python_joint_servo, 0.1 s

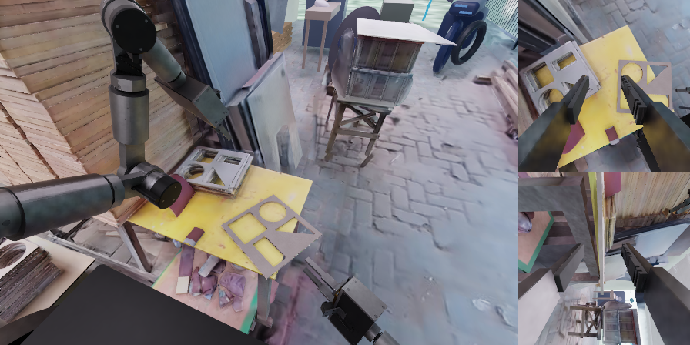R joints 95 -115 -71 -67 73 68 155, 480 30 6, 50 87 0, 1 0 100, 40. L joints -151 -90 104 -110 -28 136 -12, 595 314 270, 46 -21 -86, -42 -91 0, 35. Torso joints 321. Base. Head 23 40. Camera 136 22 590, 71 30 -64, 39 -92 0
right.servo_j([1.659, -1.999, -1.248, -1.163, 1.266, 1.192, 2.704])
right.gripper.move(0.040)
left.servo_j([-2.629, -1.575, 1.817, -1.928, -0.489, 2.373, -0.211])
left.gripper.move(0.035)
torso.move(0.321)
base.move(0.000, 0.000, 0.000)
head.move(0.398, 0.699)

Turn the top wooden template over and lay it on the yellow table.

finish()
